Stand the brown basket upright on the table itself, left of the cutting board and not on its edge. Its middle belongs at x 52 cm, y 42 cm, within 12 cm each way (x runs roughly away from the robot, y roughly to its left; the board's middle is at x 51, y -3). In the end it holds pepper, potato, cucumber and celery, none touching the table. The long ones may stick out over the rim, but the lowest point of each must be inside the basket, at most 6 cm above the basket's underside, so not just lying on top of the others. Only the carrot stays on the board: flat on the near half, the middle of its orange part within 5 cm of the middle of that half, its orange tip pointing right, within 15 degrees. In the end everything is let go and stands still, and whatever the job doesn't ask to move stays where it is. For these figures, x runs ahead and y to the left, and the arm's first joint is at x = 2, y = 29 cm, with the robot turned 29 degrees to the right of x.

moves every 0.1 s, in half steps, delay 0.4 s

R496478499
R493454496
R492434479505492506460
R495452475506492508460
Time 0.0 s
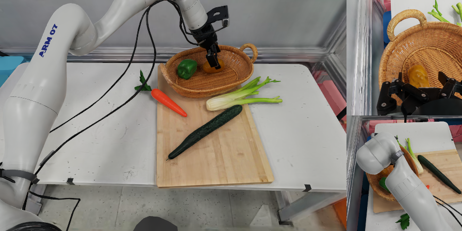C552 R545636430549587512492518402089e434565374

R493444460509490511460
R491462453508484515477
R496468444512484516489
R501480442514484517500
R500488448512486516500
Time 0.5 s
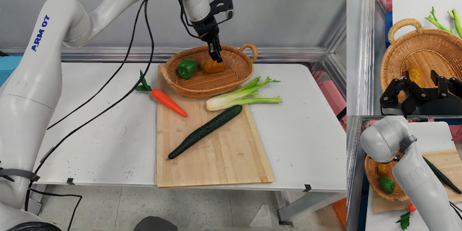C552 R543626426544588516497519402052e434559372

R501490442511484518500
R501494450510486516500
R504496439511486518500
R502498453510486516500
R508496433513484519500
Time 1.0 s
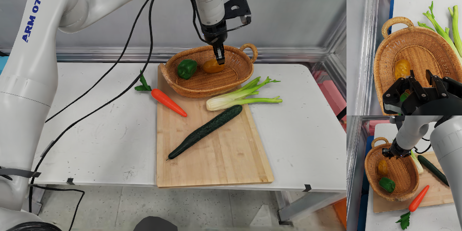C552 R541621412526592531512528405036e440546366

R502498454510486514500
R506498433512484521500
R497498428514474523500
R510498413515478526500
R508498433511484518500
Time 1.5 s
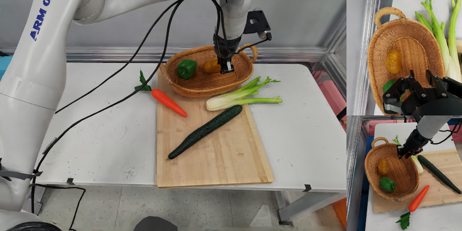C552 R542621398508591541519539410036e456538355

R505498451508488513500
R501498475506494508500
R505500491
hold
hold
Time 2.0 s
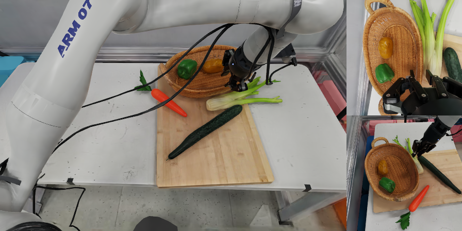C552 R541620383484586549529551419036e475535341

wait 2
R497514510
R495528517
R492548525
R491560531
R490562532
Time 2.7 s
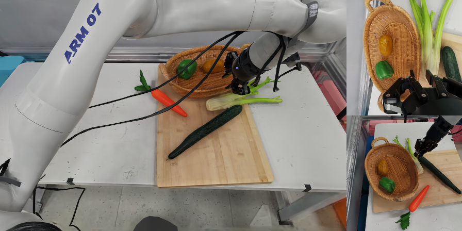C552 R541621382483585550528553420036e479537339

R488558532
R490546526498498499493
R490536518498498499493
R495520511500500500468e497502503
R496508505500500500471e499496497
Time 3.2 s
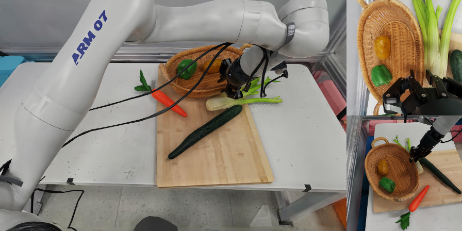C552 R540634390483585550528553420036e478542344

R500500500500500500484
R501502496500500500485
R501502496500500500485
R501502496498500499485
hold
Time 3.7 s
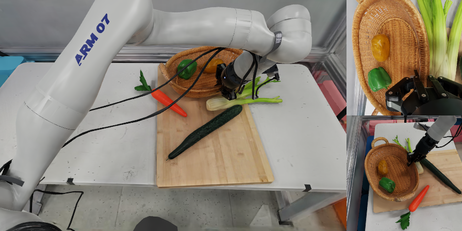C552 R538638393483585550529553420016e476544346

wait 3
R501480498
R500460500
R493428502
R486404504504498501490
R455394503504492499490
R426394502506486500490
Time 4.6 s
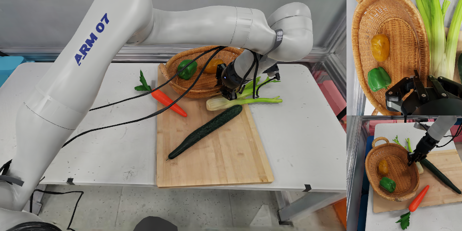C552 R538637392483586548529551419016e476543345

R393416500506482502490
R379436500506478502490
R368460495504478501490e408432501
R367470496504478499490e405432496
R363476497506478502490
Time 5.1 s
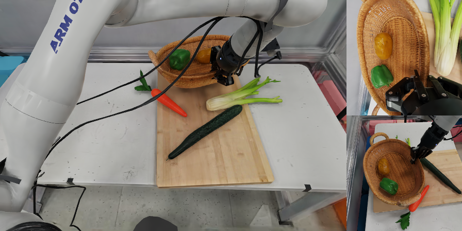C552 R528617389479585548533552421016e469532343

R365482498506478502490
R366488494506478502490
R364488493504478501490e406454486
R364488493504478501490e407452475
R366484494506478502490
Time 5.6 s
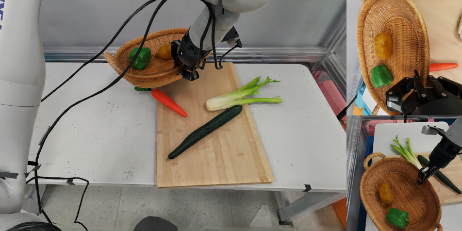C552 R495611386469584544547554430016e447518344

R366492492506480502490
R364500491504478501490
R366512492504478501490e411482483
R370522493504478501490e416484480
R379542492504480501490
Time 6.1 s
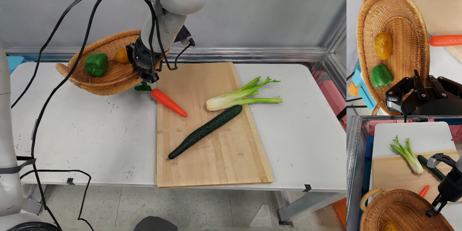C552 R459611382459583538559556443016e423510343

R389560493504482501490
R416582495503488503490
R440592498501492503490
R469586499
R485572502
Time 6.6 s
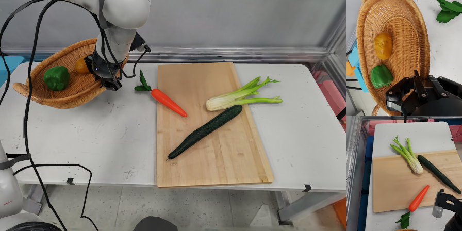C552 R428621378452582531569558456016e405511343

R494550505
R494532505
R496512507
R498502506
R498498506
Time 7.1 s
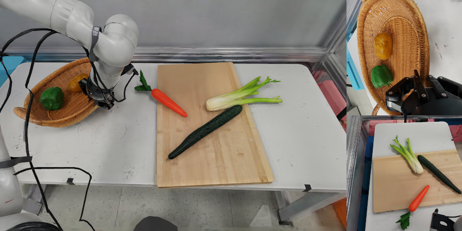C552 R421641377450582529570558458016e402518351

R498498506
R499498504
R499498504
R499498504
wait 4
R500498500500500500532
R500498500500500500532
R503498499500500500526
R503500499500500500508
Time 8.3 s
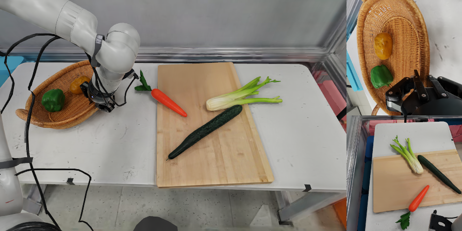C552 R420643378450581530570559459016e404519352

hold
hold
hold
R511484493
R521466488
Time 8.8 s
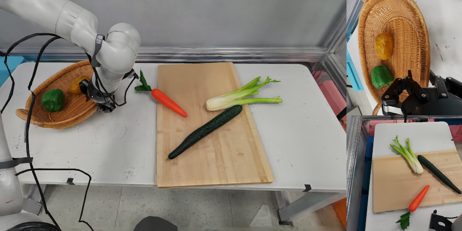C552 R420642378449581530569559459046e404519351

R539444483
R549434476
R580436472495504494524
R603444471493508489524
R622466473490512484516
R625482474488514484500
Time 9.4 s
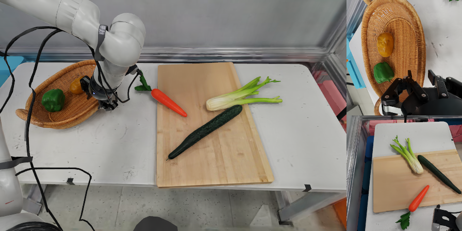C552 R427633374449581530569559459046e408515348

R627494475486514485500
R629500475484514485500
R629504475484514483500
R627504476484512483500
R627502476484514485500
